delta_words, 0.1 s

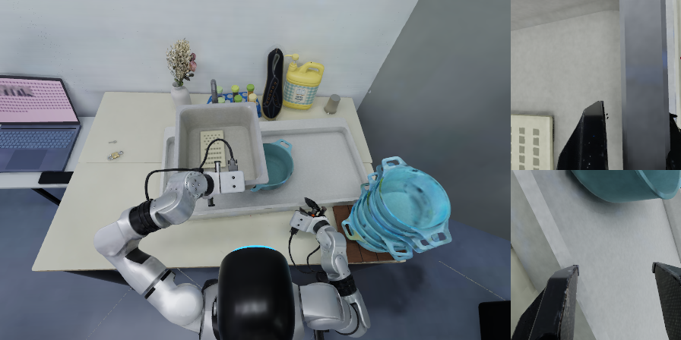R 203 765 328, -27 47 84, 30 -78 54, 35. L -38 603 318, 47 76 45, 11 46 -88, 15. Camera 868, 5 86 51, 100 -5 0

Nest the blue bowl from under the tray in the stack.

R left 41 down 4 away 16 tipaway 2 ccw 2 tipright 5 open 1 L right 0 tipaway 0 close 15
